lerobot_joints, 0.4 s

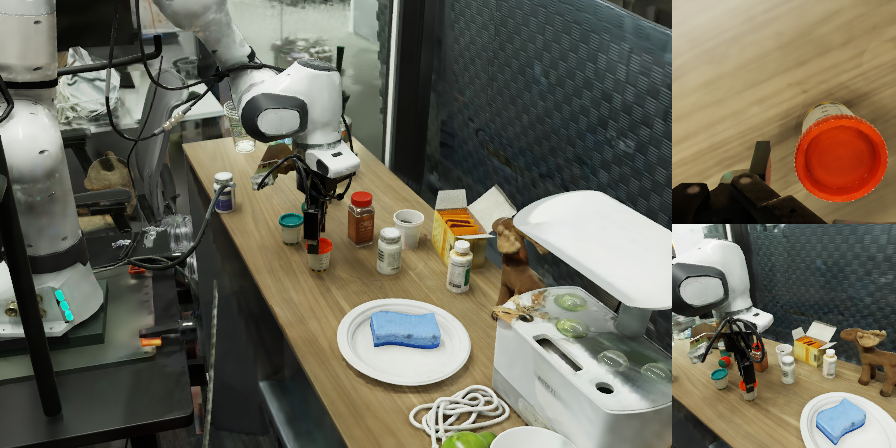R joints 10 9 -9 -143 1 151 20, 473 1 61, -1 -1 -100, 36 93 -1, 75. Camera 229 -1097 745, 22 84 -50, 97 -24 1
{"j1.pos": 9.9, "j2.pos": 8.8, "j3.pos": -9.4, "j4.pos": -142.5, "j5.pos": 0.9, "j6.pos": 150.6, "j7.pos": 20.2, "grip.pos": 90}

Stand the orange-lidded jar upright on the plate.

{"j1.pos": 9.5, "j2.pos": 10.1, "j3.pos": -9.2, "j4.pos": -142.4, "j5.pos": 1.9, "j6.pos": 152.0, "j7.pos": 19.2, "grip.pos": 91}
